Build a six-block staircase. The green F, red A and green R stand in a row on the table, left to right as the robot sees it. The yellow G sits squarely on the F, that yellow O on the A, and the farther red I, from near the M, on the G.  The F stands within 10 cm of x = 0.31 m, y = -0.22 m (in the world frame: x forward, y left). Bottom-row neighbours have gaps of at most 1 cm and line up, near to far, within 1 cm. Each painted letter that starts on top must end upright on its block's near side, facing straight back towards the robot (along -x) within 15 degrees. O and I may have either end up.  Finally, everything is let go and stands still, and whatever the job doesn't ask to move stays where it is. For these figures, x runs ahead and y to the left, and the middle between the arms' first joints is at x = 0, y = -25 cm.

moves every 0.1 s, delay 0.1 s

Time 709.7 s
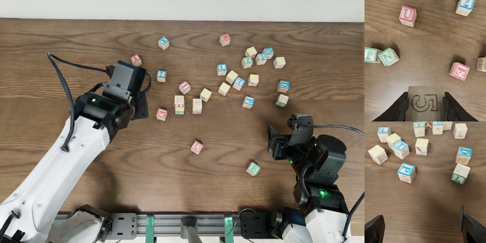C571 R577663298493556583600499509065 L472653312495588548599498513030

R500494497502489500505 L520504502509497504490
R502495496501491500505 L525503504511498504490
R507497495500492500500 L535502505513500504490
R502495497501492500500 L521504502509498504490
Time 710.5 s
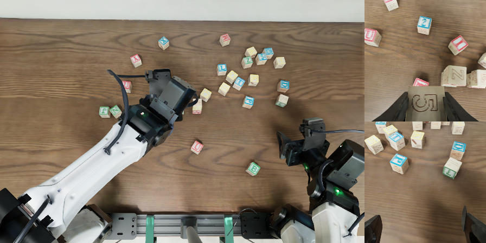C571 R584664295487557581599498517069 L493654315495577564600499509030

R496498500501496501500 L528488508512498500490
R495497500501496502500 L534484511514499499490
R495497500501497502500 L542484512515500499490
R495496501501497502500 L529487508511499500490
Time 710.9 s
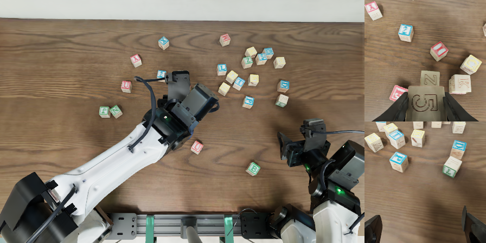C571 R584665295486557581598498518069 L504654317496571570600499506030

R495496501 L528489507511498500490
R495496501 L533489509512498499490
R496496501 L540491508512500499490
R496496501 L538501507512500500490
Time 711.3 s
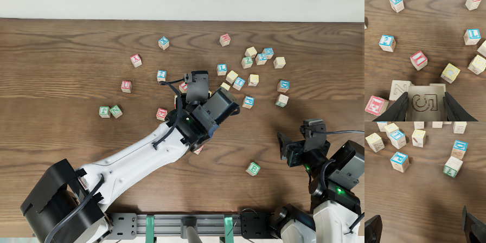C571 R584665295486557581598498519069 L515654319498565576600499504030

R496496501 L535508507512500501490
R496496501 L527509505510500502490
R496496501 L518517502508500502490
R497496501 L514521501508500501490
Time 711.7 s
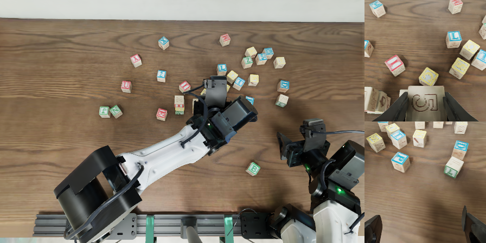C571 R584665295485557581598498519069 L527660322500558582600498501030

R497496501 L510532499507500503490
R498497501 L502532494503500506490
R498497500 L501536495502500507490
R498497500 L504533498505500504490
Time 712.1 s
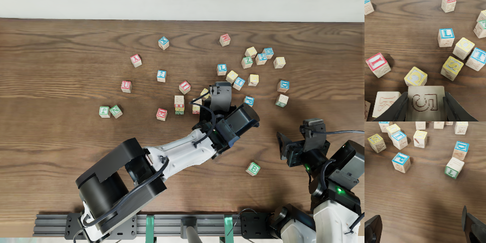C571 R584665295485557581598498520069 L531668323501554584600497501030

R497497501 L505535498505500503490
R497496501 L502537496503500505490
R497497501 L501531496502500505490
R497497501 L501524497503500504490
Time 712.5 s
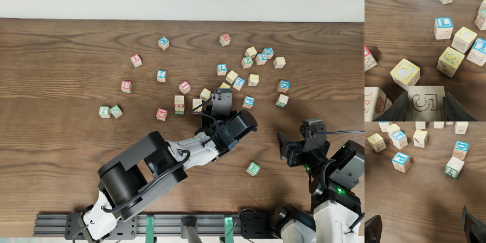C571 R584665295485557581598498520069 L534679325502552586600497500030

R497497501 L501517496503500503490
R497497501 L499514497502500503490
R497497501 L497511497502500503490
R497497501 L497510498502500502490
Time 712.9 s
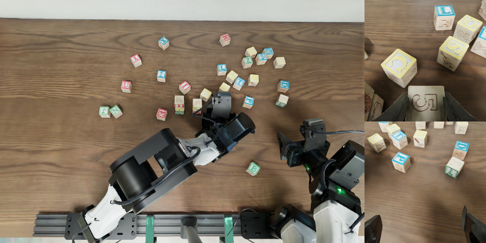C571 R584665295485557581598498520069 L535685326502551586600497500030

R498497501 L496510499502499502490
R499498500 L494509498501499503490
L494509498501499504490
L495508498501499503490
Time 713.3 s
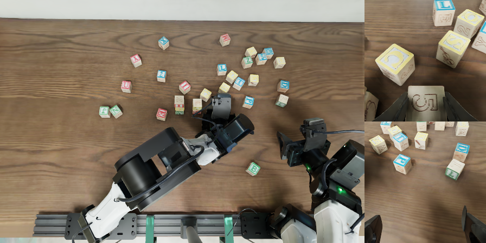C571 R583664295484556581598499520069 L535688326502551586600497499030

L495507498501499503490
L496504498
L497501499
L497500499
